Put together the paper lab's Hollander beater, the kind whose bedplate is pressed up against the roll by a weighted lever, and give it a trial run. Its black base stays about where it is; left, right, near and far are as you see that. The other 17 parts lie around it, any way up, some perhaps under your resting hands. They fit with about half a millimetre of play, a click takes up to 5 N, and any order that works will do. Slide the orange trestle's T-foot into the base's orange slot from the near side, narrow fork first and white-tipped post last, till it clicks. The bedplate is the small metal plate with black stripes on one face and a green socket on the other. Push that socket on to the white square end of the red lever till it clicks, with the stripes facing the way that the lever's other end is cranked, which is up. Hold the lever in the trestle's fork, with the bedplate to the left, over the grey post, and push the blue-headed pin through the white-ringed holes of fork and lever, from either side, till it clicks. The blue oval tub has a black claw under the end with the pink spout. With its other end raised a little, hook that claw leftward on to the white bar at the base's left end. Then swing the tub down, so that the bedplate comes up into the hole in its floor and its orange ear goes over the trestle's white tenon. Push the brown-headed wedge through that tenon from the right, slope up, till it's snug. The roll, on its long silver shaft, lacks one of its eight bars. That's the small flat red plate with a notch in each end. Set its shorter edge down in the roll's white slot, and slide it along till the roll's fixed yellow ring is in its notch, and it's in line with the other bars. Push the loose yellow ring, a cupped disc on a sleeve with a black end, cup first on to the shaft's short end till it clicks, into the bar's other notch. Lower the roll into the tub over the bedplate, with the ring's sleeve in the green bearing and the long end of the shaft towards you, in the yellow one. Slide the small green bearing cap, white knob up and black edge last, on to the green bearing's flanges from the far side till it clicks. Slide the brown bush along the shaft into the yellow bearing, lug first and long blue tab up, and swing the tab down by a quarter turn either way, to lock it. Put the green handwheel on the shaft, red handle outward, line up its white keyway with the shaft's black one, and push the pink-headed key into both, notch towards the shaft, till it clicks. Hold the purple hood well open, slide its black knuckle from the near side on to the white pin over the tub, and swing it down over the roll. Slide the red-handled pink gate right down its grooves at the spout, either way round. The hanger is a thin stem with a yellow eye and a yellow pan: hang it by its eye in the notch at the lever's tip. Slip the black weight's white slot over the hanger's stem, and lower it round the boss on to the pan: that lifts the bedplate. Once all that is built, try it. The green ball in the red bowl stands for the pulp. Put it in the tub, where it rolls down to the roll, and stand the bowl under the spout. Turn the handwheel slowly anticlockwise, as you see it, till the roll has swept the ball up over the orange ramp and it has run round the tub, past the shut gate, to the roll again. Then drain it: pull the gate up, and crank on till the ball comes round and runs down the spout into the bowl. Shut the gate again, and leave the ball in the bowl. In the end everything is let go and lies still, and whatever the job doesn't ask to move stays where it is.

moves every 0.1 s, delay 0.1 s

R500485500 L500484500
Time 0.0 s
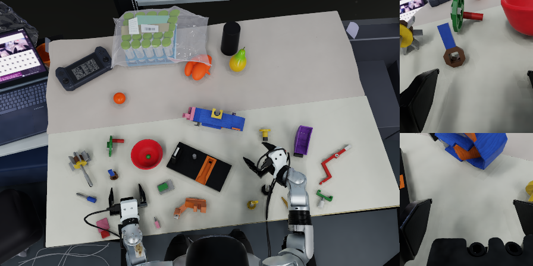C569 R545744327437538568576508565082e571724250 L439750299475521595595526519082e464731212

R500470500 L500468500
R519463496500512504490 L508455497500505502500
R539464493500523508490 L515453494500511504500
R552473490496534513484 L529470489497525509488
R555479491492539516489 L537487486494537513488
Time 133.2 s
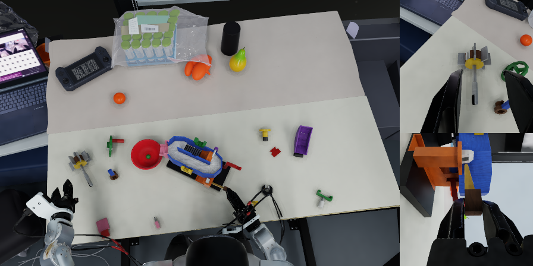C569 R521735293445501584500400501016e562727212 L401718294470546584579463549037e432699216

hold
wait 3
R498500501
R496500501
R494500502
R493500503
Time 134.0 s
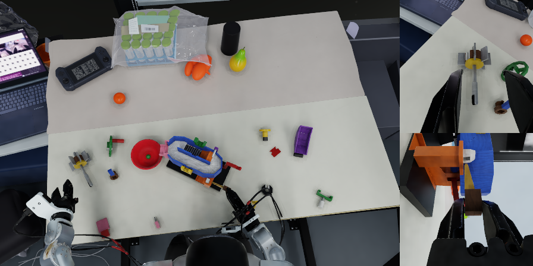C569 R521735294445501584500400501016e561728213 L401718294470546584579463549037e432699216

R492500504
R492501504
R493502503
R493503503
R500500500500500500490
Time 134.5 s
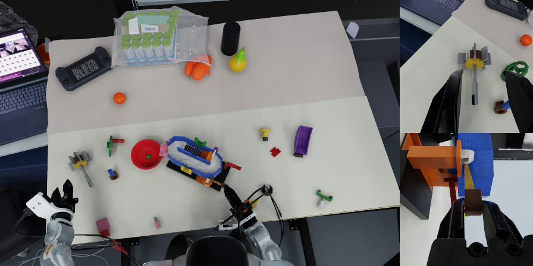C569 R519734296447501585499400500016e559729214 L401718294470546584579463549037e432699216

R500500500
hold
hold
R498500499
R500500497
R502500496
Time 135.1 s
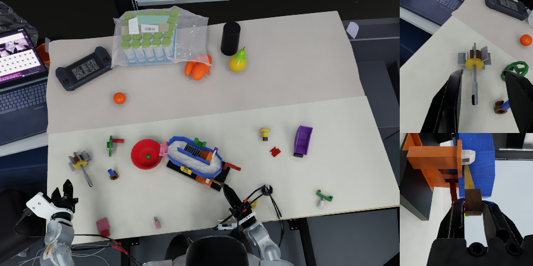C569 R519734296447500585499400500016e559729214 L401718294470546584579463549037e432699216

R501500493
R500501491500498501490
R499500493
R500500498
hold
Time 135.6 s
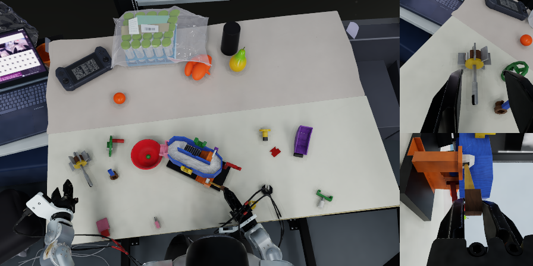C569 R519734293446499584500400499016e560728212 L401718294470546584579463549037e432699216

hold
hold
R502501500499499500490
R504501501
R502501502
R499500504
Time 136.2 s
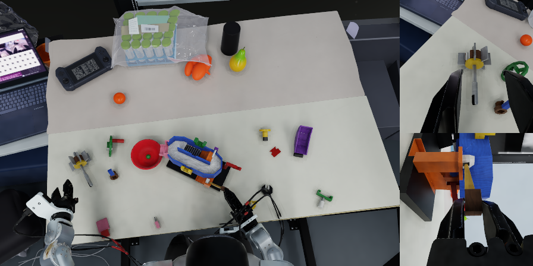C569 R520735293445500583501400500016e560728213 L401718294470546584579463549037e432699216

R496500504
R495501504
R495502503
R494502503
R492501503
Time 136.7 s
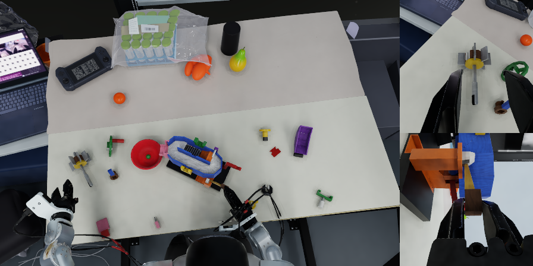C569 R520734295447499585501400500016e559729214 L401718294470546584579463549037e432699216

R500500500500500500490
R500500500500500500490
hold
hold
hold
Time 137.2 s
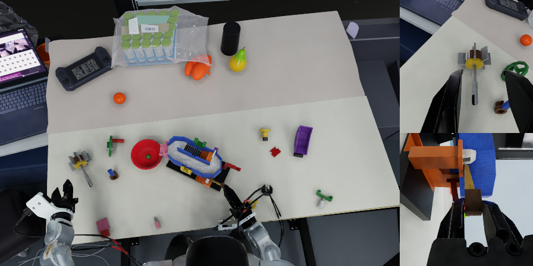C569 R519735295448500585501400500016e559729213 L401718294470546584579463549037e432699216

R500499497
R502499496
R501498494500498500490
R500498492
R502498496
R502498499
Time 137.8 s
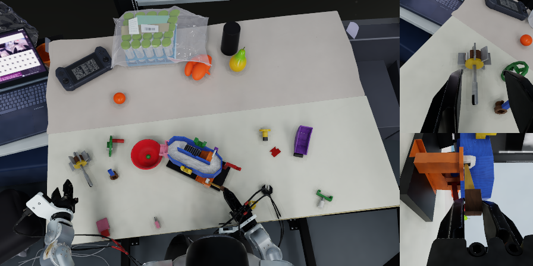C569 R519735293445500584501400501016e560728212 L401718294470546584579463549037e432699216

R502498501
R502498501
R502498501
R502499501
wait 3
R502500501501500499490
R503500502
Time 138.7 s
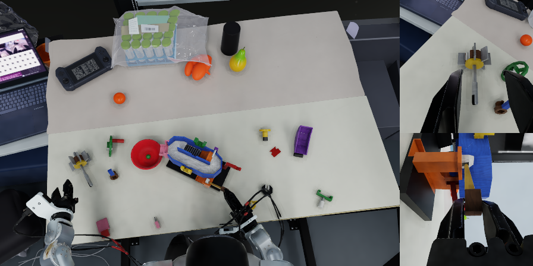C569 R520734293445500584501400500016e560728212 L401718294470546584579463549037e432699216

R501500503
R498501503
R496502503
R494502503
R493503504
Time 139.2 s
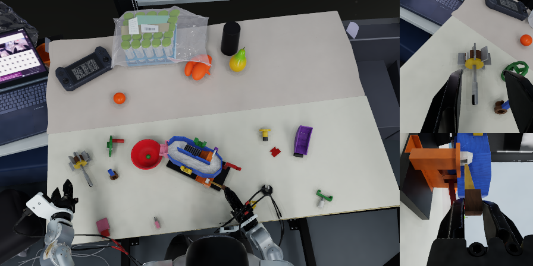C569 R520734294446499584500400499016e560728213 L401718294470546584579463549037e432699216

R493503504
R493503503
R492503503
R489503503
R489502502
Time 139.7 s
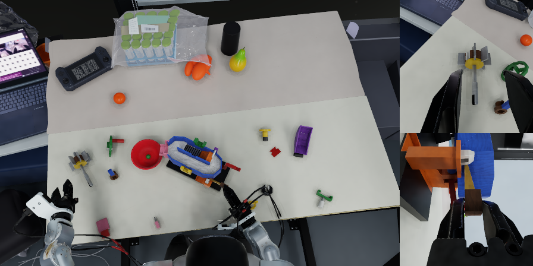C569 R518734296448499585500400499016e558729214 L401718294470546584579463549037e432699216

R489503501
R500500500500500500490
R500500500
hold
R498500500
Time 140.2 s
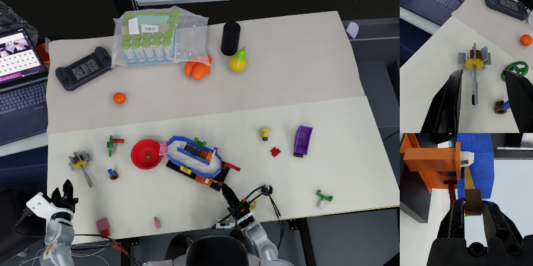C569 R518734296448499586500400499016e558730214 L401718294470546584579463549037e432699216

R498500500
R499500498
R501500496
R501501493
R500501491499499500490
R498501493
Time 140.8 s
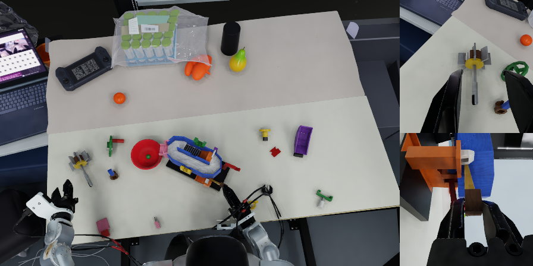C569 R519734295449499586500400499016e558729214 L401718294470546584579463549037e432699216

R497500496
hold
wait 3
R499501499500498499490
R498501500500497499490
R496501501
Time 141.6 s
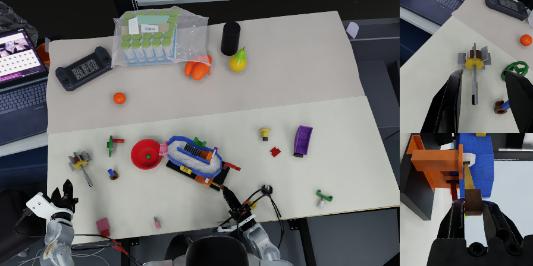C569 R518735294446500584499400499016e558729213 L401718294470546584579463549037e432699216

R496501503
R495502503
R495502504
R495502504
R495502504
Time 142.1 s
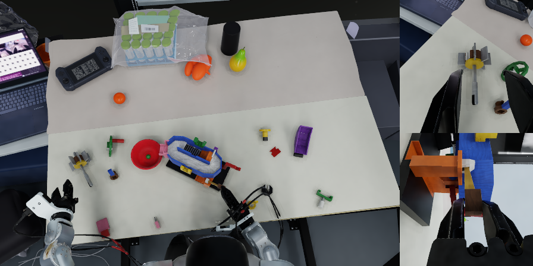C569 R516734295445500584499400499016e558729214 L401718294470546584579463549037e432699216

R495502503
R494502503
R494502504
R494502504
R494502504
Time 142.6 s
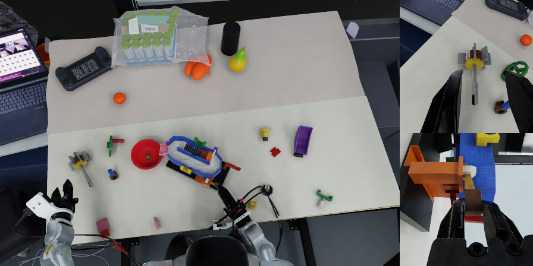C569 R514735296445500584499400500016e556730215 L401718294470546584579463549037e432699216

R494501503
R494501503
R494500504
R495500503
R496501502
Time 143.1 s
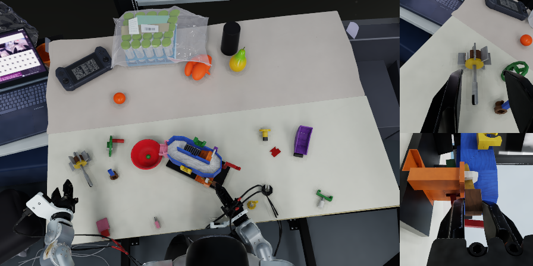C569 R513735297446500584499400500016e555731216 L401718294470546584579463549037e432699216

R500500500
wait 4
R499500500500500500516
R499500500500500500516
R500500501500501500512
hold
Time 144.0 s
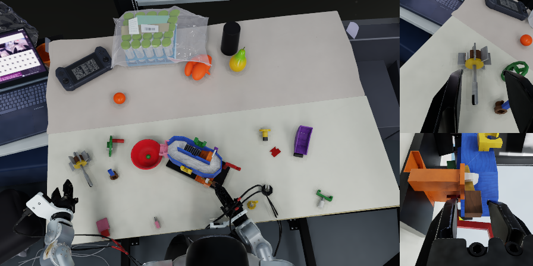C569 R512735297445501584499400500030e555731216 L401718294470546584579463549037e432699216

hold
hold
hold
R505500492 L498507509508500498500
R509500485 L496514518515500496500
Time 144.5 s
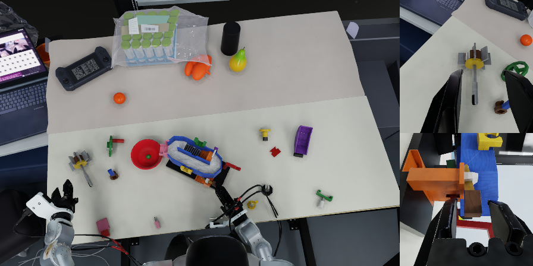C569 R513735297446501584499400500030e556730215 L401718295470543585579461548037e432701218

R519491481501501501500 L493524528515499498500
R525481482502502503500 L493531532510498501500e505529528
R533470490503505505510 L494532529496499503500e500514531
R536465498502506507510 L495531523484501504500
R539465506501505505510 L497524514482501504500
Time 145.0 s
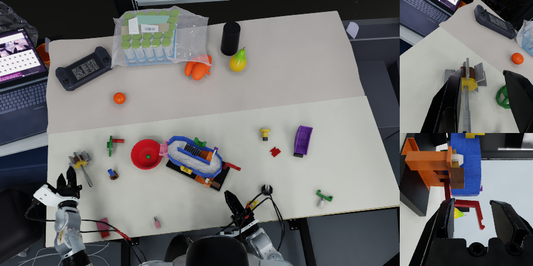C569 R523728291449498586502400499039e563724210 L398727308469534589578455544037e433709227

R541469509499504501506 L498519509486500501500
R549471515493502489510 L500512504492500500500
R556470520487500478508 L500505502495500501500
R553474521479501469508 L501502500
R548479519474504466505
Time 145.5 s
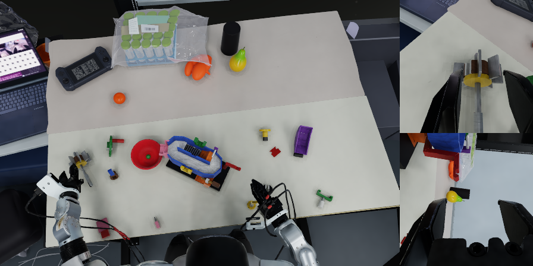C569 R544717298453530583471406518054e581710219 L397732310468545583577461551037e431707232

R543485517468509476507 L502498502
R542488517464515487505 L502498502
R540492517466524509506 L502498502
R537494516470531525500 L501498501
R534498515474534534500
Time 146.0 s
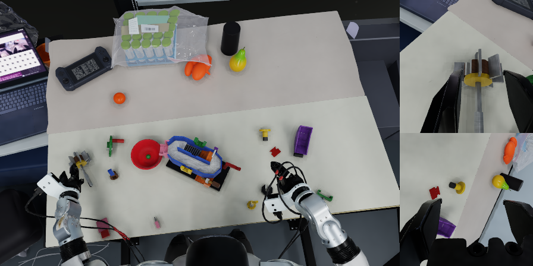C569 R557715304470569566473427563063e592694234 L397732310468545583578462550037e431707232

R532498516476533535500
R532501516478534535500
R532503516479534535500
R533508516478535535500
R533512516478535534500
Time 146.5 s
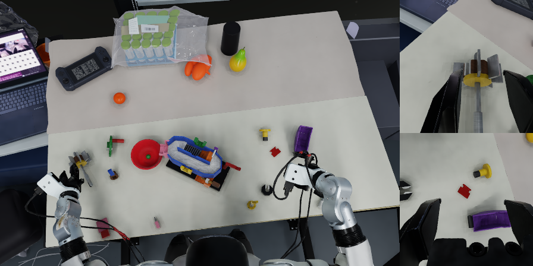C569 R569718311461575554546466582063e591695242 L397732310468545583578462550037e431706233

R530517513482531531500e495512517
R527519511486528527500e495516513
R522514508492521518500
R518507507496515511500
R513499506500509505500
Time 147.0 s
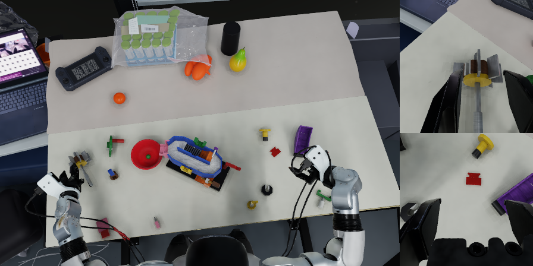C569 R576729313455573551575501566063e589699247 L397732310468545583578462550037e431706233

R509492506502505502500
R507489506503503501500
R506488505504503501500
R506488505504503500500
R506488505504502500500
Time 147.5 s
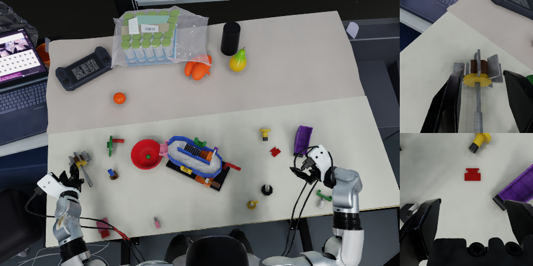C569 R577729314455573552577503564063e589700247 L397732310468545583578462550037e431706233

R505491504503502500500
R504493503
R502495502
R501498501
hold
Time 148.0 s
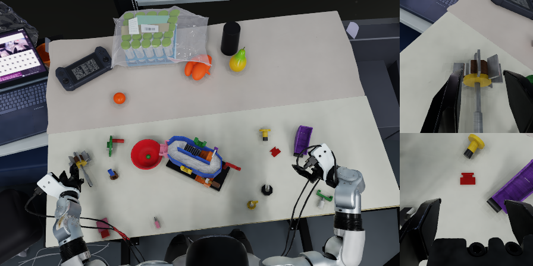C569 R578727315456571554578501562063e589699247 L397732310468545583578462550037e431707233

hold
hold
L499506507500501500487
L498511513500501500487
L497513511500500500493
L497516507498499500495
